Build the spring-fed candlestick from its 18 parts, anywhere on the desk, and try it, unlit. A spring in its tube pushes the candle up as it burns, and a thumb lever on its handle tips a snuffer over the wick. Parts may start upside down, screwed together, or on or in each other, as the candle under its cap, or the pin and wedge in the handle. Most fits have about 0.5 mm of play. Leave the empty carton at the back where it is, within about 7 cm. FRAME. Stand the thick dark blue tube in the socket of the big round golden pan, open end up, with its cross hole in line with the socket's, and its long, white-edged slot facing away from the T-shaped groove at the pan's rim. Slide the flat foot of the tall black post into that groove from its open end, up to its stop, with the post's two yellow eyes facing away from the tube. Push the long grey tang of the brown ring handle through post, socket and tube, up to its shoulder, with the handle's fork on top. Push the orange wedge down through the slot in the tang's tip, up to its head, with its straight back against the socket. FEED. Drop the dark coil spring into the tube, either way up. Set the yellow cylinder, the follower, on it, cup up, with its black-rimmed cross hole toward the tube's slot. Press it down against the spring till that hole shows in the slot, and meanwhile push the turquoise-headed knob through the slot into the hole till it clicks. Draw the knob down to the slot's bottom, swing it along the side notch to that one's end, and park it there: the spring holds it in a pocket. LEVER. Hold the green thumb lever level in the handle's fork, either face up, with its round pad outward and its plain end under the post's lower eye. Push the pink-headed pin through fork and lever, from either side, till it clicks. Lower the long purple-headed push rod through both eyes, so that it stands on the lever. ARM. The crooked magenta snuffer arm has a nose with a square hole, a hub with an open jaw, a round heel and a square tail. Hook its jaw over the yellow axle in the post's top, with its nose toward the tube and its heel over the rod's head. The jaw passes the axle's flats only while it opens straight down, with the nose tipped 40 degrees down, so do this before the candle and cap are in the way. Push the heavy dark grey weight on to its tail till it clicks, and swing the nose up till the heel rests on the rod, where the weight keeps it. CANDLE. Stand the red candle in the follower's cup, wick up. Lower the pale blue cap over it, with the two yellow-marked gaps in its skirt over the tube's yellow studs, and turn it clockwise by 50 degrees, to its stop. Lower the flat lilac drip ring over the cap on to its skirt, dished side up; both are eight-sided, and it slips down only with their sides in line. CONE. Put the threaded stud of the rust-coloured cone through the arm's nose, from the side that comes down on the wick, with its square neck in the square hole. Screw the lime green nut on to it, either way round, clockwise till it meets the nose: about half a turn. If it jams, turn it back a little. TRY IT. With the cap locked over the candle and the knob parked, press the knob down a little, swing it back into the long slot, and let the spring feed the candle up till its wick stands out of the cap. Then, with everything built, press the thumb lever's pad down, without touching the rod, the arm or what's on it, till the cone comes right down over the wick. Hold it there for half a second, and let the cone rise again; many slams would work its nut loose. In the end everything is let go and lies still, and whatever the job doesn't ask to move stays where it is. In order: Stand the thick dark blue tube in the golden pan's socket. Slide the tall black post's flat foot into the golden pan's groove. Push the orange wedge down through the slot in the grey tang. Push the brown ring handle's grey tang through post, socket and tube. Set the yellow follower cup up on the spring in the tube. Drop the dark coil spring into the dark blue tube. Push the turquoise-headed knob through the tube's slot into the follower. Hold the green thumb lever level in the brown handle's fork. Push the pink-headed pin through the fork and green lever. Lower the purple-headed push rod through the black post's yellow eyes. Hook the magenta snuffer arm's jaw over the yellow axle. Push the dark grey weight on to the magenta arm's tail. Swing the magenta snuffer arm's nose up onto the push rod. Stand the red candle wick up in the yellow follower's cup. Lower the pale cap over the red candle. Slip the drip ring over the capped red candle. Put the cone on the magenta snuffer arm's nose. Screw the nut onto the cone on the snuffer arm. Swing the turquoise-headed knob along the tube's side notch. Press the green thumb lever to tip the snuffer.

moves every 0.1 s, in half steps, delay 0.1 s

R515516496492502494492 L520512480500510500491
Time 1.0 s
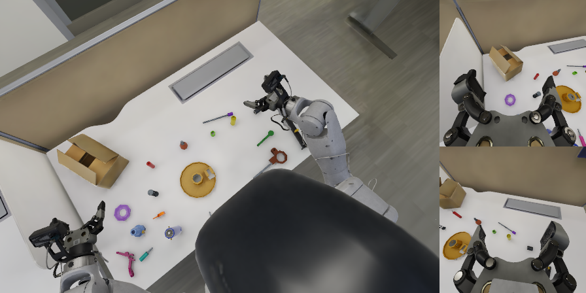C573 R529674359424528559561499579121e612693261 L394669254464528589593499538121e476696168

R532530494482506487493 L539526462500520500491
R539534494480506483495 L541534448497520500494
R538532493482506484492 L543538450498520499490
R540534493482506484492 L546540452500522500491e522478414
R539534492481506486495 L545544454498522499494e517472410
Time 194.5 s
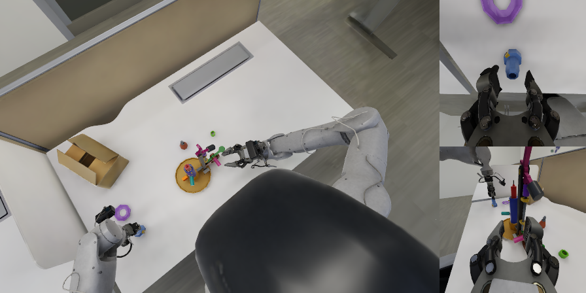C573 R502710299403491476476500597042e613653310 L413735230499600500577501564050e423655153

L500522497e492488504
L495516496
L497514498
L498512499
L501512498
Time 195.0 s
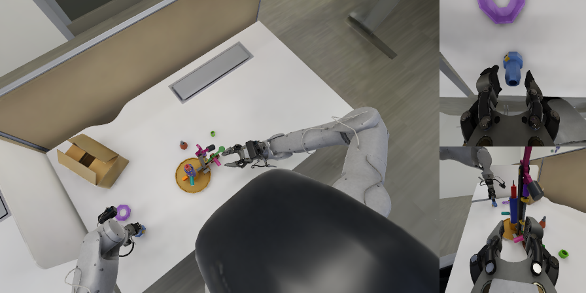C573 R502710299403491476476500597042e613653310 L412738230499600500576501564050e422655154

L501514498
L503510500500500500461e495492504
L501506498500500500461e495490504
L497500498500500500474
L497500500500500500480
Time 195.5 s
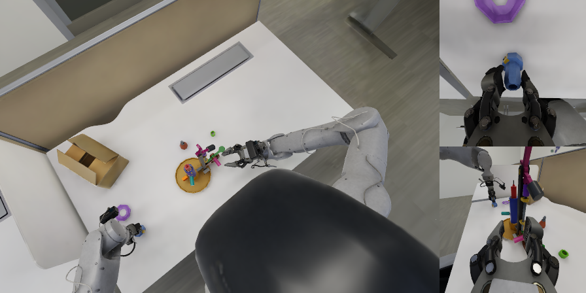C573 R502710299403491476476500597042e613653310 L413740230500600500576500565033e422654154

L500500500500500500480
L500500500500500500480
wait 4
L500464507503504500490
L500428513504508501490
L496416535510518503490
L499424547516526502490
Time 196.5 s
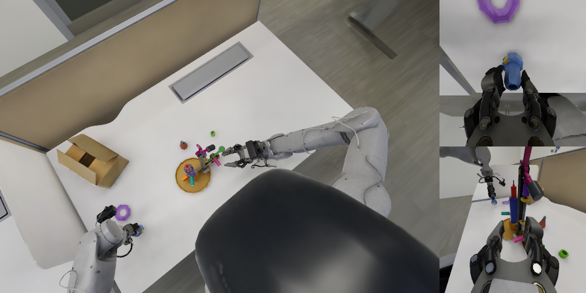C573 R502710299403491476476500597042e613653310 L413730233500600503581499559033e421651154

L503434555518530503490
L503438555518534506490
L506442555518536506490e489478512
L507446553515536506490e488476513
L507448548513536510490
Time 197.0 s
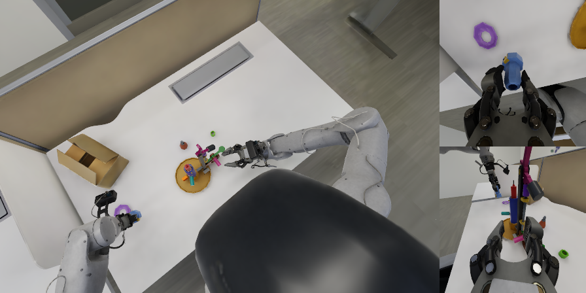C573 R502710299403491476476500597042e613653310 L415715246500598518595495531033e419647156

L509450547513536510490
L514452548513536510490
L512452547513536510490
L512454547512536511490
L512454544510536513490
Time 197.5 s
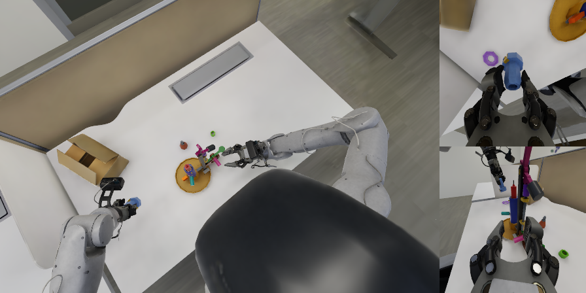C573 R502710299403491476476500597042e613653310 L418704257498596528600502498033e417645160

L515456544510538513490e490482523
L516458542510536513490e489478524
L516460539508536513490
L517462540506536515490
L517464538506536515490
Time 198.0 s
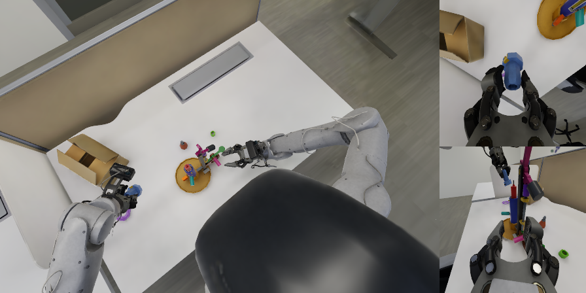C573 R502710299403491476476500597042e613653310 L422694266498594535593515466033e415642166

L515466536506536515490
L515468534505536516490e492478527
L518468533505536516490e492474527
L516470532502536517490
L516470532502534517490
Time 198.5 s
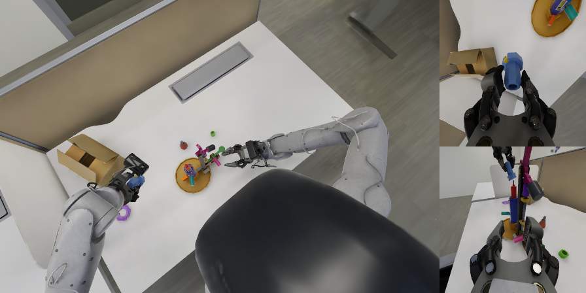C573 R502710299403491476476500597042e613653310 L426686274498592540573529438033e414639173

L518474529502534517490
L520474527502536517490
L520478527501536516490e497470528
L520478527501534516490e496462529
L518478523500534517490
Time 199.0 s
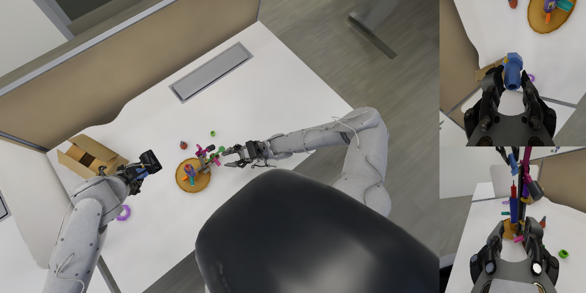C573 R502710299403491476476500597042e613653310 L431681281497591541545538419033e413635180

L520480523498536516490
L522482521498536516490
L522484521498536516490e501448526
L524486521496536515490e502388521
L515484516497534518490
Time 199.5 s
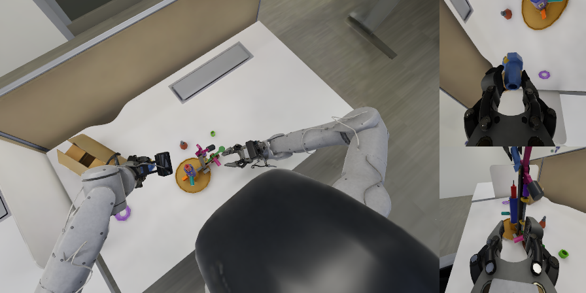C573 R502710299403491476476500597042e613653310 L438677286500592540511540409033e414624187

L509484514496534519490
L513488512494536518490e531384528
L512488511493536520490
L512488511494536518490
L519492512495536516490
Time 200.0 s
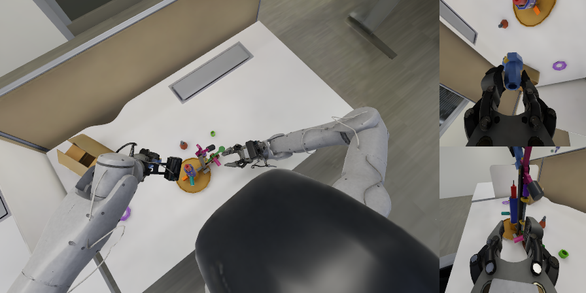C573 R502710299403491476476500597042e613653310 L443675289500593536474535410033e420599194

L520494510494536515490
L524496508492536514490e532458531
L521496508492534514490e533458530
L521496508493536512490
L521498508493536512490
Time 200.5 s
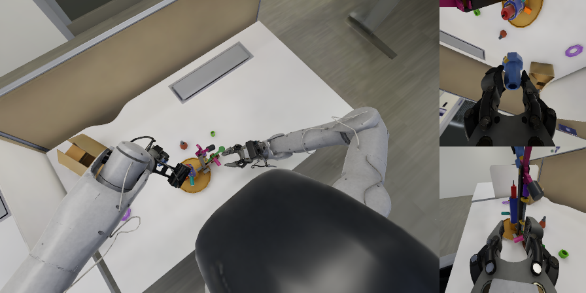C573 R502710299403491476476500597042e613653310 L449674291500595530442524422033e428589201

L522500507492536511490e547456531
L524500505490538510490e553452533
L515498504490536513490
L519502504492536511490
L525504504491536508490
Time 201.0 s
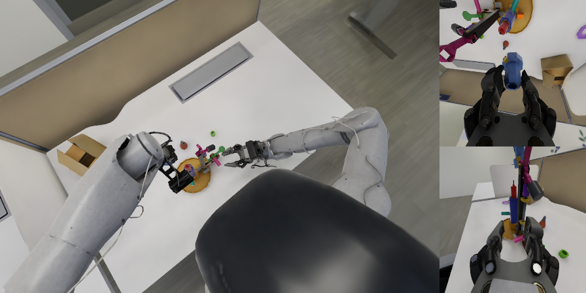C573 R502710299403491476476500597042e613653310 L456675292501598522418513445033e437582209

L525504504488536509490
L523506502490536507490e536488529
L524506501490538507490
L524508498488538506490
L526510499488536506490
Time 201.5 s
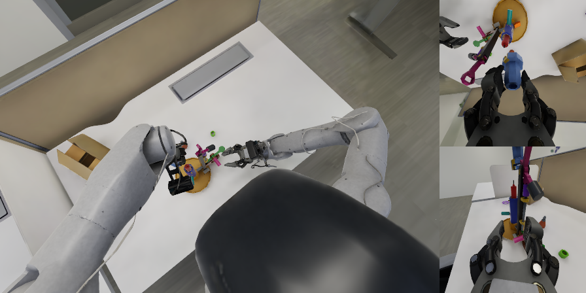C573 R502710299403491476476500597042e613653310 L463676292501599512403504476033e445580216

L525514496486536505490
L528518493486536502490
L522530494489528502490
L516538495492518501490
L511528496494510501490
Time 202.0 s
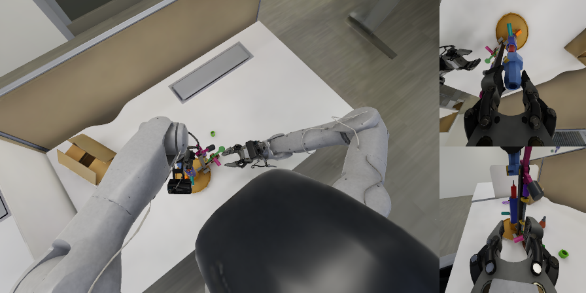C573 R502710299403491476476500597042e613653310 L468682291501600501400501502033e449582222

L504524498
L500524500
L498524499
L498520499
L500518500
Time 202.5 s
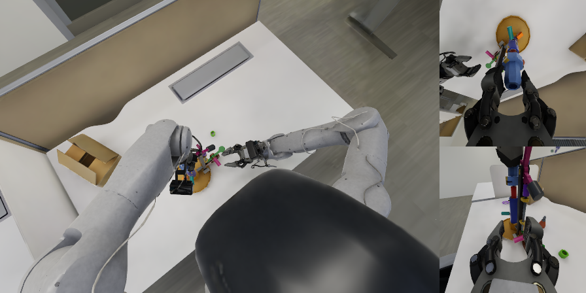C573 R502710299403491476476500597042e613653310 L469687291501600500400501504032e450585225

L500518500
L498516499
L498516499
L500510500
L501506498
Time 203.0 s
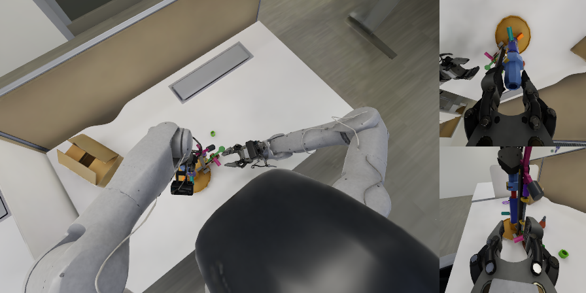C573 R502710299403491476476500597042e613653310 L469691291501600500400501504032e450586226

hold
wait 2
L499502502499504502490
L499502502499508502490
L500508503
L499512502
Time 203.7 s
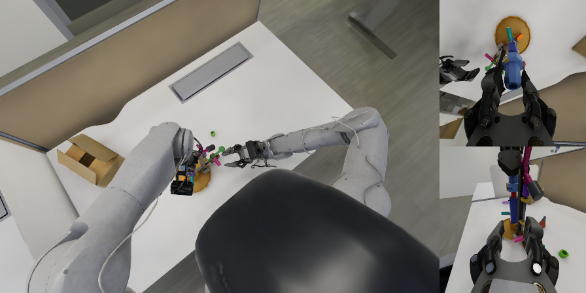C573 R502710299403491476476500597042e613653310 L469691291500600500400500507032e450587227

L500516500
L500514500
L500516500
L499516502
L499516502
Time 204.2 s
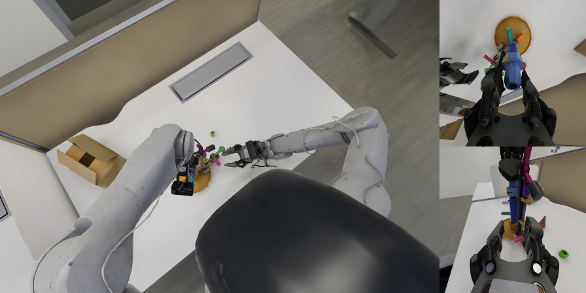C573 R502710299403491476476500597042e613653310 L469695291500600500400500507032e450589228

L499514502
L498514499
L497514500
L500516500
L500516500
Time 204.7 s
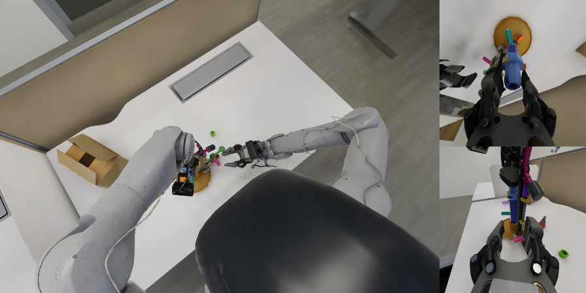C573 R502710299403491476476500597042e613653310 L469699291500600500400500507032e450591229

L500514500
L499514502
L499514502
L499512502
L499506502
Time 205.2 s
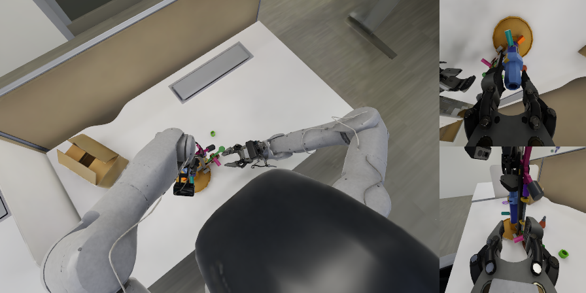C573 R502710299403491476476500597042e613653310 L469702291500600500400500507032e450592230

hold
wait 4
L500502500499516502490
L501502498499530502490
L500502497500536500490
L498502496500536500490
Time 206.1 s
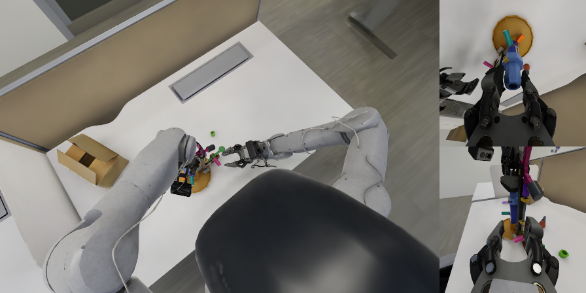C573 R502710299403491476476500597042e613653310 L469702292500600500403500525032e450592231

L498502496499536502490
L498502496499536502490
L500502497500536500490
L500502497500536500490
L498502496499536502490
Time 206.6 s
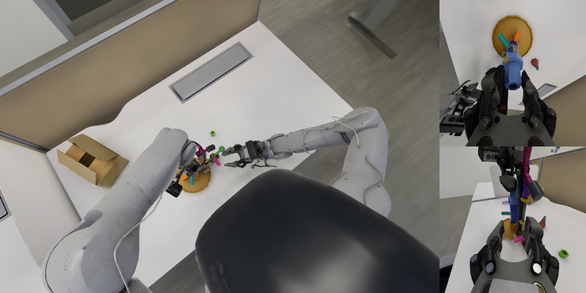C573 R502710299403491476476500597042e613653310 L469702291500600500416500555032e451592230

L498502496499536502490
L500502497500538500490
L498502496500536500490
L498502496499536502490
L498502496499536502490
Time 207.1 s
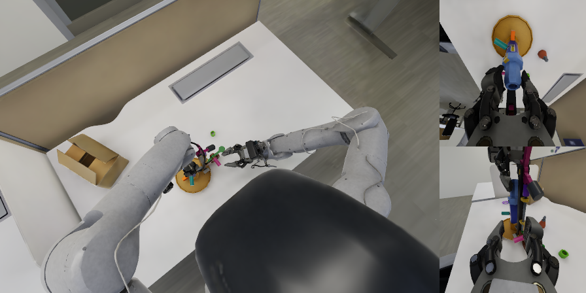C573 R502710299403491476476500597042e613653310 L469702292500600501440499580032e451591230

L497502498499520502490
hold
hold
hold
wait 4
L500502497500502500514
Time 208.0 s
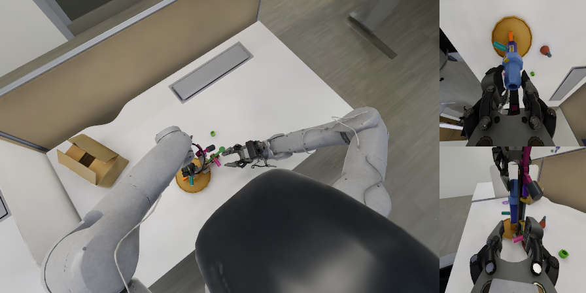C573 R502710299403491476476500597042e613653310 L469702292499600500446499584032e451591230

L500502497500502500514
L500500497498500499511
hold
hold
hold
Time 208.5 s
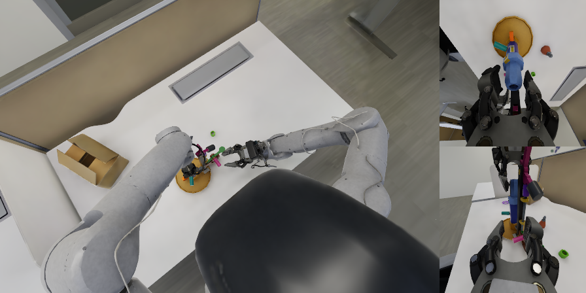C573 R502710299403491476476500597042e613652310 L469703291500600500447500585045e451590230

hold
R490502527501504488500 L497476498
R476504555501508476500 L494454495500498500500
R475494564501510478500 L492446497
R470494563502510477500 L472476487502490501506
R466502565502512471500 L452500474500482500506e487482478
R472494547502510481500 L458510473498484499500e492486484
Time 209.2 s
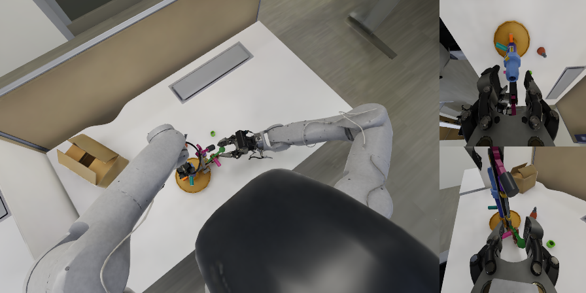C573 R496713314402515485486505599042e614648311 L463696288500600500441500581050e449587225

R476494535502506484500 L455516476500486500507
R476502532500508480500 L450526473502482501507
R470498537501508478500e494498505 L441534465499480502500
R476496522501504486500e493502502 L462526474498488499500
R476498519500506487496 L461526476498486499506
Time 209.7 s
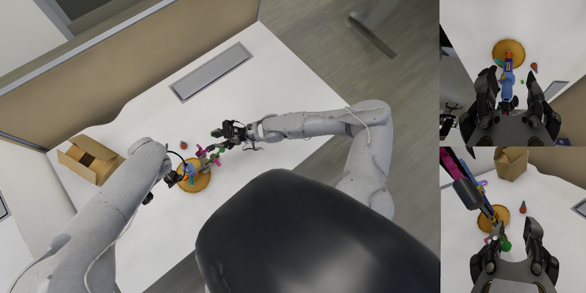C573 R490713322405531491493506600042e612646312 L451702282499600500430500572057e444586222

R474510518500508480500 L453530472500482500506e486506492
R466502522500508480500 L444538465500480500500e484506491
R474496515500504487500 L459526474500486500500
R473498512502504487500 L459526474498486499507
R471508518503508480500 L452530471498482499507
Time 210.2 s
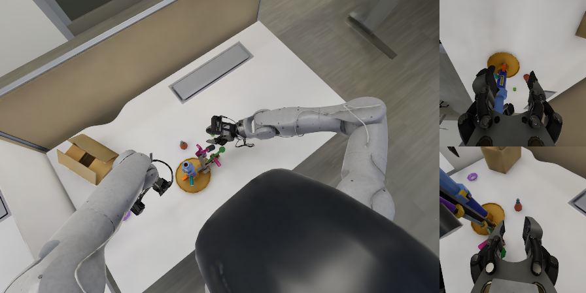C573 R485717327412547497501507600039e607645315 L441708276500600500421500561065e440588219

R464504515501508478500 L441536465499478502500
R473500510500504487500 L458524479500486500500e494506498
R471502506500504487500 L460524477500486500507e494508501
R470510507500508480500 L449528474500482500507
R462506504501508478500 L441534468500480500500
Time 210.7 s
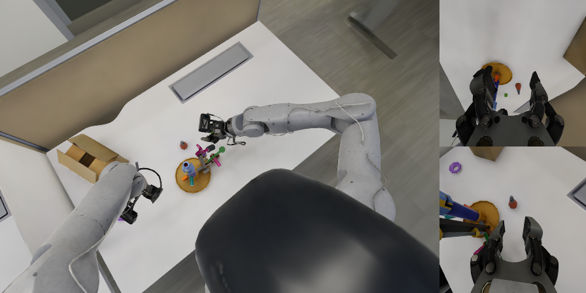C573 R478720330422562503509507599039e599645318 L428716269500600500412500548075e436592218

R470502503501504486500 L460526477500486500500
R468504499501504486500e461508506 L460526477500486500506
R467510500502508481500e451510505 L449530474500482500506
R459512492500506480500 L440536467500478500500e485522496
R470508490499504484500 L458526479500484500500e493514502
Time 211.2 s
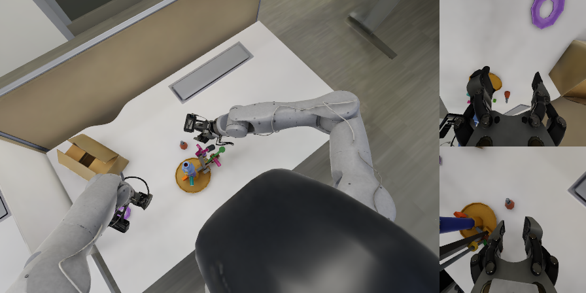C573 R471723330434575508516504599039e587646319 L416723262501600500406500534081e430597215

R467506490501504486494 L458524476499486502507
R466514489500508483494 L452528474500484500507
R458514483500508480500 L441536465500480500500
R468510486499504484500 L460526477500486500500
R470514490502502491500 L460526477500486500506
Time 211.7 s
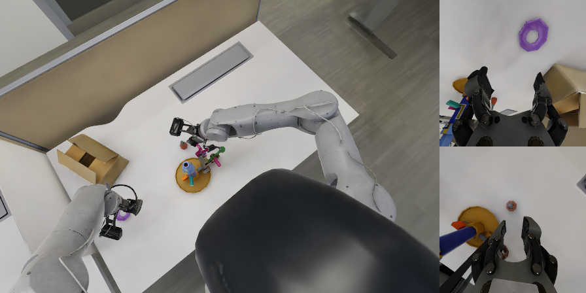C573 R464726327446584511522501598034e573646319 L404730255500600500402500521088e427603213

R475524496500502493500 L455528476501482498506
R476528492500502493500 L453530472500482500500
R480526493500502493500 L461526478500486500500
R488516493 L478516489500492500500
R495508494 L486516492
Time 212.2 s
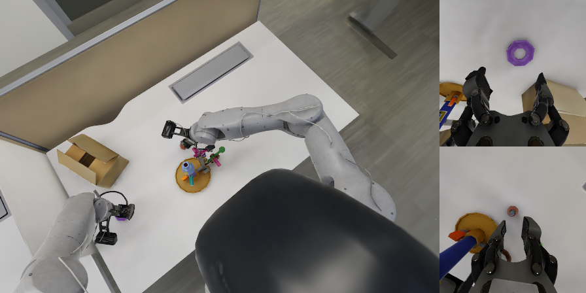C573 R459730328451586514525499597034e564647318 L395736250500600500400500509093e423609212

R500504493 L488520496500496500500
R501504496 L489522494
R502502497 L492518497
L494514498501498498500
L494512498
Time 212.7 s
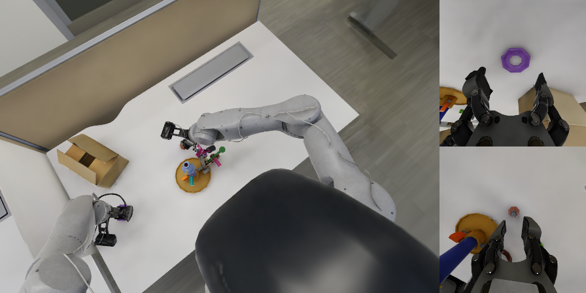C573 R459731326451586513524499597034e563648317 L392740249500600500400500507093e423613212

L494514498500496500500
L496514499
L497510500
L499504502
L499500504
